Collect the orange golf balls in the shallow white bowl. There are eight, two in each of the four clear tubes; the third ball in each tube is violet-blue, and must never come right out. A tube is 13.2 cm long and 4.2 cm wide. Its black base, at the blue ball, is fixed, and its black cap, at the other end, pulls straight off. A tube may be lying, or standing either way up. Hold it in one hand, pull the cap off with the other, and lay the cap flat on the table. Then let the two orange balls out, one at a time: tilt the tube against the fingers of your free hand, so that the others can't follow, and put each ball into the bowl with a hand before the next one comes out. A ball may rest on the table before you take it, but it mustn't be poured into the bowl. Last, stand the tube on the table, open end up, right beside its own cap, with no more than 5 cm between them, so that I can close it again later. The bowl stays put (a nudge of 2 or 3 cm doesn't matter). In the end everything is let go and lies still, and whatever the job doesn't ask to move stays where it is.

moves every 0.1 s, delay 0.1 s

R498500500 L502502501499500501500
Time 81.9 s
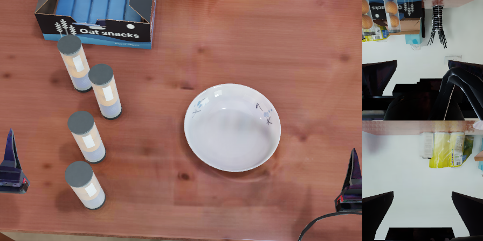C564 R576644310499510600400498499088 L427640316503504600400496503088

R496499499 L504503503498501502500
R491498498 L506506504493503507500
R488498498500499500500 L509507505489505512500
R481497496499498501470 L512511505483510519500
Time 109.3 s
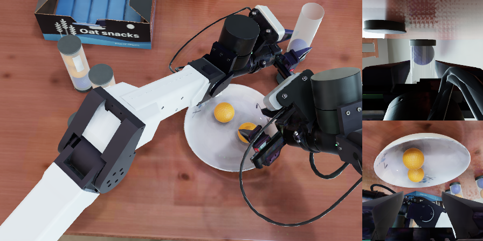C564 R529659326437563546435491424057 L563670379587523545454501589041

R482471467522472529500 L498508501499499500526
R485474471520476525500 L498509501499499501522
R487477474517480521500 L498509501499499501505
R490481479513485516500 L498508501
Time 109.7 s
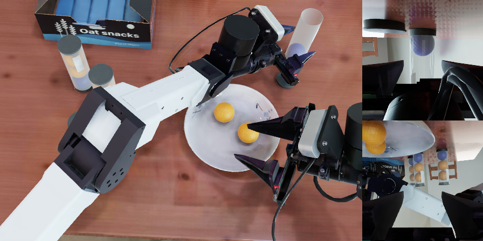C564 R524652316412532536461494408057 L563670379587522545454502589065

R492484481509489512500 L498507501
R494488486506493508500 L499505501
R495491488503496505500 L499502501
R497495493500498502500
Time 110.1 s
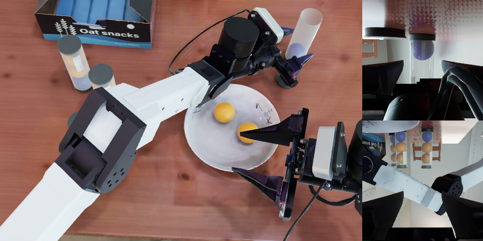C564 R521647309405515527473501404057 L562672379586523545453502588065

R499498497
R500500498
R500501497
R500501498
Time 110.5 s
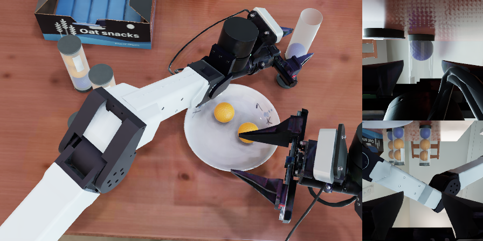C564 R520646309405514527473502404057 L562672379586523545453502588065

R500501498
hold
hold
L497498498
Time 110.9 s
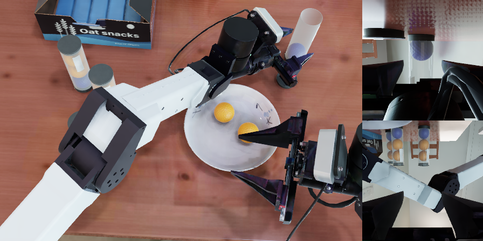C564 R520646309405515526474501403057 L562672379586523545453502588065

L494496496
L489488494
L485478493503500498500
L476474486503500498505
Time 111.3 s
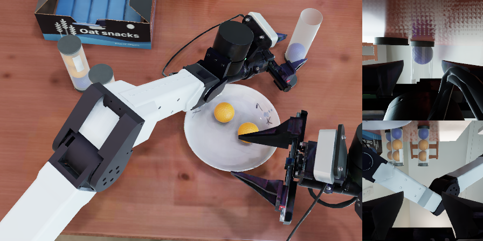C564 R520646308405515526474500403057 L558673377585526545453503588065

L469475480502499498505
L465479474503496498500
L464483470503492498500
L461487467502485498500
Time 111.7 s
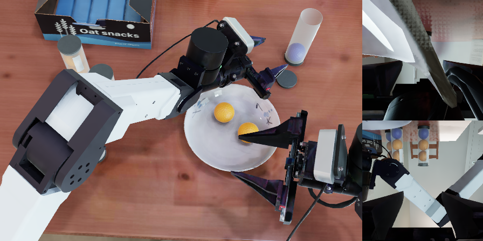C564 R520646308405515526474500403057 L543668367582527550447503585069

L460488465502481498500
L456488462503477498500
L452490461502474498500
L449491460502472497500
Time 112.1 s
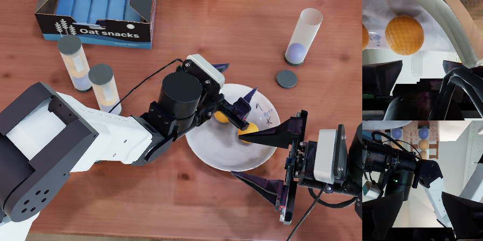C564 R520646308405515526474500403057 L525668352565528571426501567069

L447491459502471497500
L445493457502470497500
L444494457502470498500
L443495457501470498500
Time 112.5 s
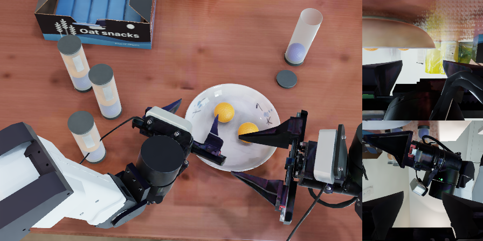C564 R520646308405515526474500403057 L504667335535527590407500536069

L442496457501470498500
L443499459501471498500
L444501460500472499500
L449502465500477499500
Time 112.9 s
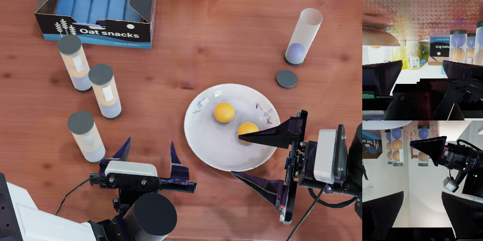C564 R520646308405515526474500403057 L483667320502527596400501501069

L451503469500482500500
L456505478501488500500
L460504484501492500500
L475502495501496500500
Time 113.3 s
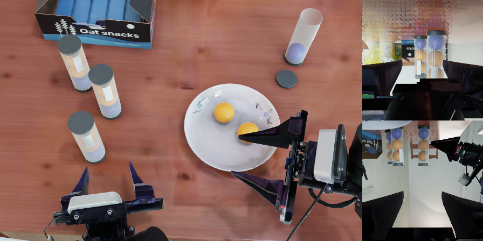C564 R520646308405515526474500403057 L466669311485527595401500484069

L486500503
L494498506
L499498505
L501499502
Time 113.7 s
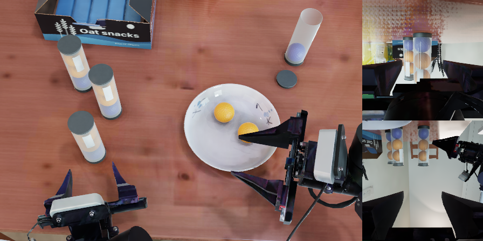C564 R520646308405515526474500403057 L463669312483526595402501482069

hold
hold
hold
L498501508
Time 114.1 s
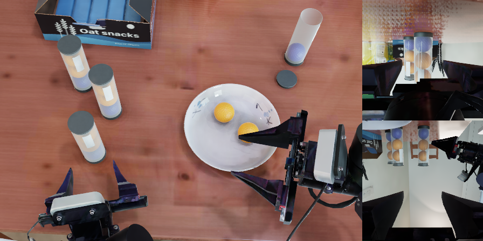C564 R520646308405515526474500403057 L463669313483526595402501482069

L496503515
L497504523
L498505528
R496501501 L499503526
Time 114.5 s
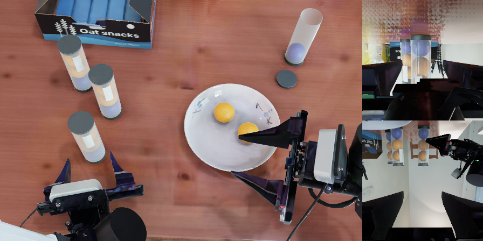C564 R520646308405515526474500403057 L460672320482527595402500481069

R492502502 L500502522
R484503505 L501500513501501499460
R480503507 L501500507501501499460
R483501507 L500500503501501500460
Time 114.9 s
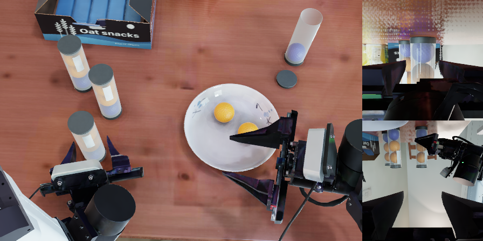C564 R516647309404515524475499403057 L460673326483526595402501482049

R489500506 L501500501500501500460
R495500504 L501500500500501500460
R498500502 L500500500499500500460
L500496500
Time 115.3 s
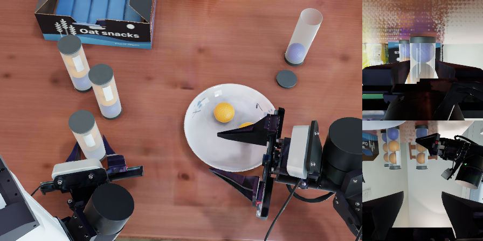C564 R513647310404515525475500403057 L460673327483526595402501482041

L500492500
L501482500500501500490
L501473500501501501490
L511474498497511515490
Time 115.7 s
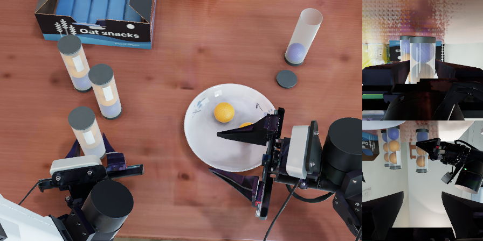C564 R512647310404515525474500403057 L461669327485527595401500484041

L520479495494520527490
L529488493491527535490
L532493493491529538490
L534498493491531540490
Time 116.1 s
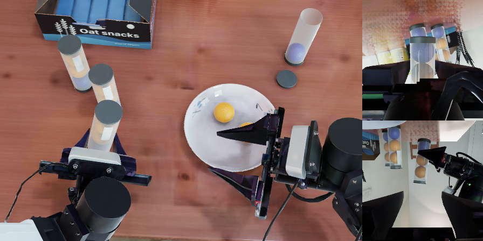C564 R512647311405515526474500403057 L469662324500531595406468511041

L535500493492531539490
L532501493492529536490
L529500493493526533490
L525500494495521526490
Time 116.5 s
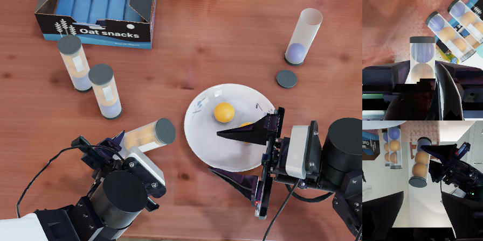C564 R512647311405515526474500403057 L482663321518548586448431549041

L522500495496517521490
L517500496497511513490
L514498497499507507490
L509497499500503502490
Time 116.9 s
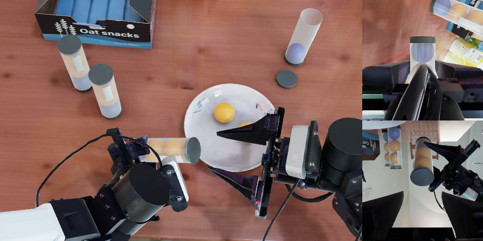C564 R512647311405515526474500403057 L487664319521555581471425559041

L505496501
L504495501
L504495501
L503495502
L504494502
L503495502
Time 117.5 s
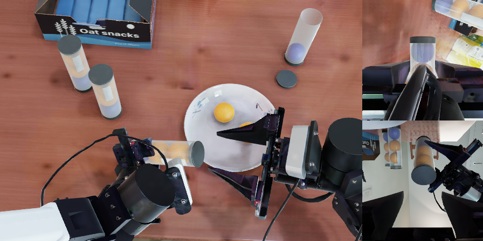C564 R512647311405515526474500403057 L489664319521556580474424560041

L502496501
L501498500
hold
hold
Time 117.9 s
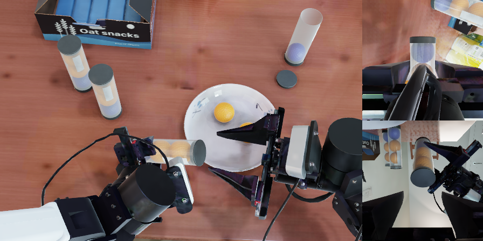C564 R512647311405515526474500403057 L489664319522556580474424560041

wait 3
R496503501
R491505503
R488507504
R487507505501500501500
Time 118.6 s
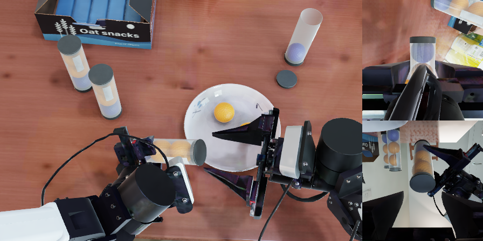C564 R510649311404515525474500403057 L489664319522555580473424560041

R489506504
R492503503
R496501502501500501460
R498500501500500500460
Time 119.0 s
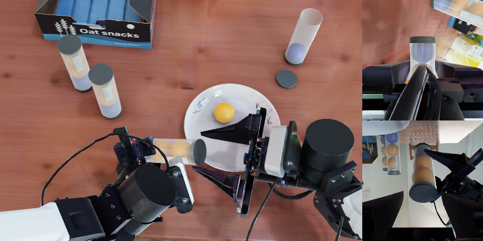C564 R506651312404514525475501403051 L489664319522555580473424559041

R500500501500500500460
R500500501500500500460
R503499500500500500460
R506497499
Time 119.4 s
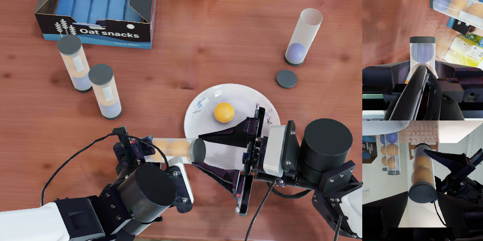C564 R506651312404514525475501403044 L489663319521555581473424559041

R511495498
R515493498
R517494503499501499490 L495502501500499503490
R518495510499502498490 L490503502501497504490
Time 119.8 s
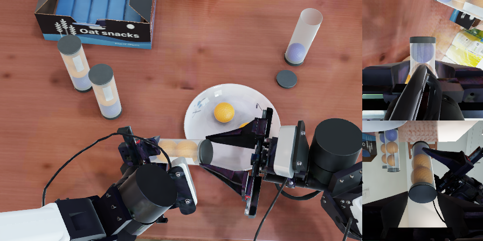C564 R510649311404514524476500403044 L492662318526555580472425560041

R516502525495506493490 L490504502500497504490
R512508532492508489490 L506497500
R510516542486515483490 L507496500500502499490
R508521548482519478490 L504497499500502501490
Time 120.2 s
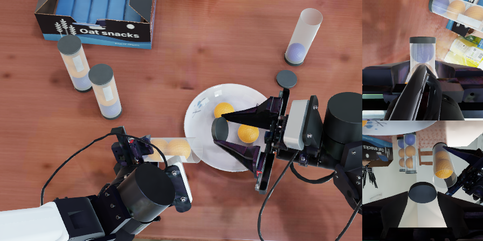C564 R516649325410527535463496407044 L488663319520555581473424559041

R506526552479522476490 L501495499501501506490
R506528551478522475490 L498493500502501510490
R506528548479522476490 L495490501504500514490
R506527545480522477490 L493489501504500516490
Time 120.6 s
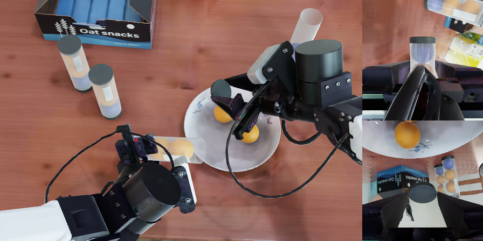C564 R517656346435560546436489424044 L488661319516555582482420557041

R506526540480520478490 L494488501504499518490
R506525537481519479490 L494488501504499518490
R506524531483518481490 L494489500503499517490
R506524527484516483490 L494490500503500515490
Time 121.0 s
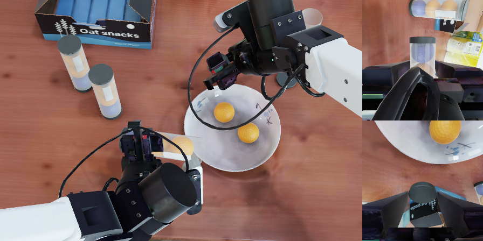C564 R518663362461581544419492441044 L487657320506553585497415553041

R506523523486513486490 L495493500502500511490
R506523519488511488490 L496495500502499508490
R504524515491508491490 L498497500502499504490
R503525512493506493490 L498499500
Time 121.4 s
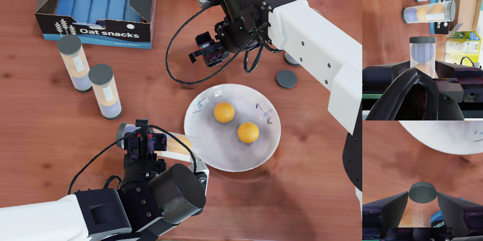C564 R519671374482592535410499457044 L486654320500551586507414551041

R503525506495504496490
R503525502497502497490
R502519500 L499498501
R501514501
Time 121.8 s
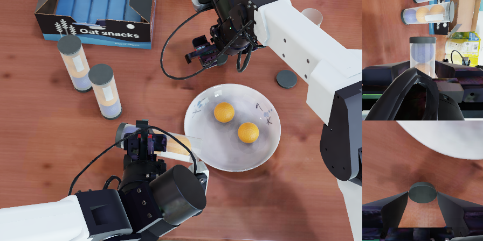C564 R519678375486594532409500459044 L486654320500550586507414550041

R501508501
R501505501
R501504500499500500516
R501503500499500500516
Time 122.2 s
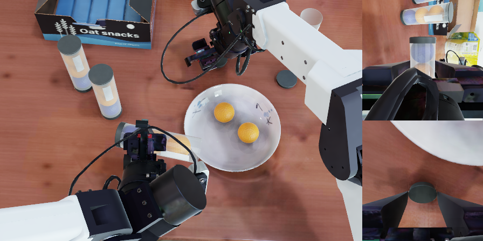C564 R519680375486594532409500459045 L486654320499550587507414550041

R502503500499500500513
R502504500
R503498498
R503490495
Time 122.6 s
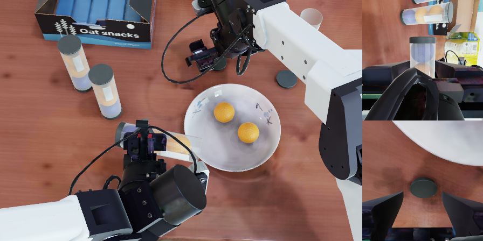C564 R520681375486594531409500460058 L486654320499550587507414550041

R504480487501499501478
R504471481503497503478
R501470476507493508488
R499475473510489512500
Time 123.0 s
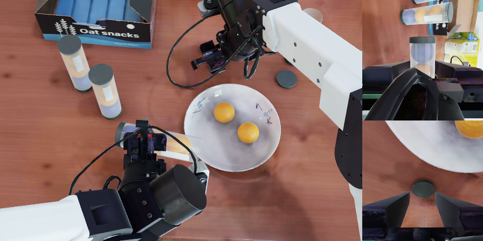C564 R522673367483593533410499457037 L486654320499550587507414550041

R497478471513486515500
R497478471516484517500
R496476467518481520500
R496475464519479522500
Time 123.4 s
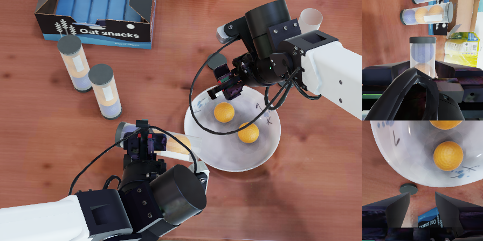C564 R523669355463584540418491443037 L486654320499550587507414550041

R495474459521477524500
R494473454523476525500
R493472450524475527500
R493470447525474527500
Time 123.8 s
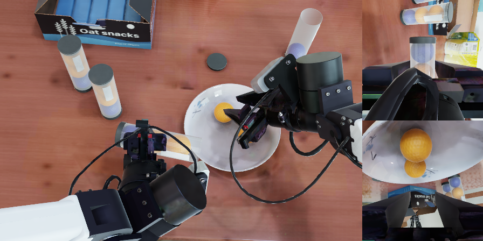C564 R522662334427555542443486419037 L486654320499550587507414550041

R492471448524475526500
R491472449523477524500
R488476458518483518500
R484479467513488513500
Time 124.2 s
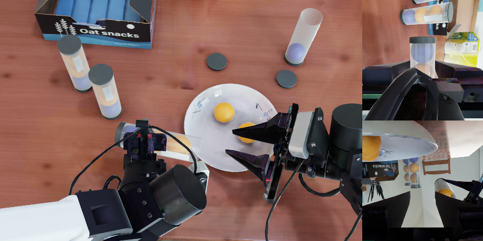C564 R519656315407522529469496405037 L486654320499550587507414550041

R482486482507494507500
R482492493504497504500
R486497500
R490498502
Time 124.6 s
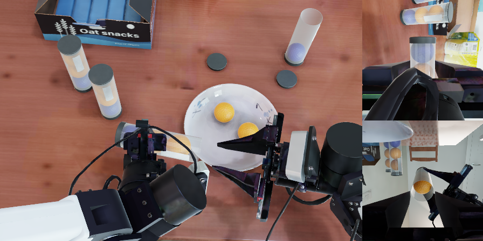C564 R512653311404515525475500403037 L486654320499550587507414550041

R495497501
R498497500
R499498499
R499498499
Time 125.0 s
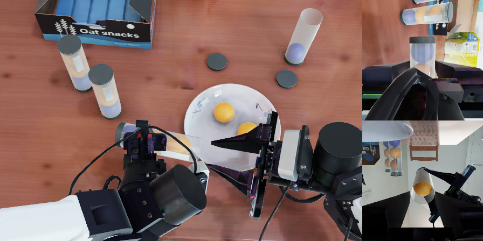C564 R511653312404515525474501403037 L486654320499550587507414550041

R499498499
R500497499
R500498499
hold
hold
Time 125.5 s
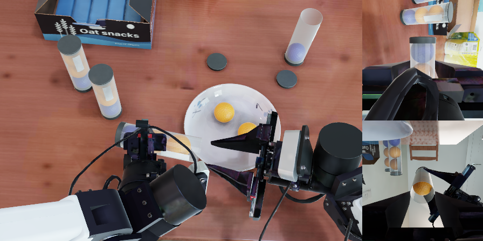C564 R511653311404514525475501403037 L486654320499550587507414550041

hold
L500499500500500503490
R499500499 L500497500500500505490
L499493499502500509490
R499500500 L499490499503500513490
L498489499503500515490
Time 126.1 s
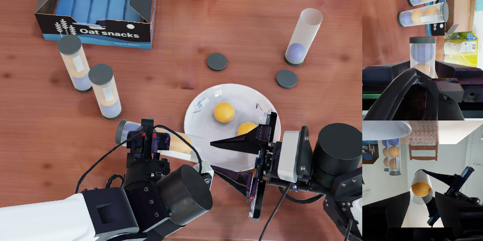C564 R511653311404514525475501403037 L487651320495548588516414548041

L498489499503500515490
L498492499502500512490
L498495500502500509490
L498498500501500505490
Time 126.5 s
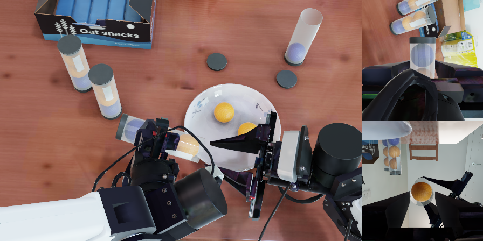C564 R511653311404514525475501403037 L487648320489544589527415545041

hold
hold
hold
hold
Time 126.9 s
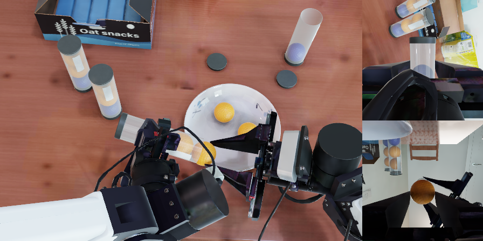C564 R511653311404514526474501403037 L486648320488543590530415544041

hold
R499500499499500500464
R499500500499500500464
R500500500500500500465
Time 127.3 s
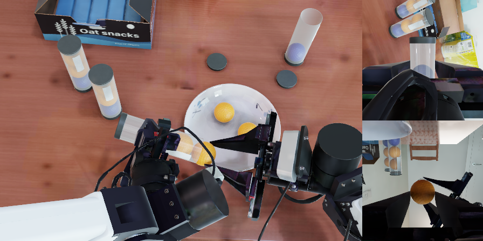C564 R511653311404514526474501403037 L486648320487542590530416544041

R500500500500500500465
R500500500500500500465
hold
L499505500498500494490
L498510500497500488490
R504500499 L497513501496500484490
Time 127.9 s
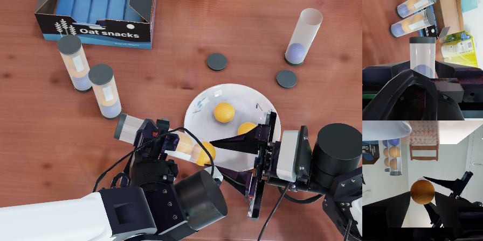C564 R511653311404514526474500403037 L485649320490544589525415545041

R509499498 L499513501496500483490
R517497497 L501511501496500486490
R522496496501499499490 L502509500497501488490
R520499504500499496490 L501505500498501492490
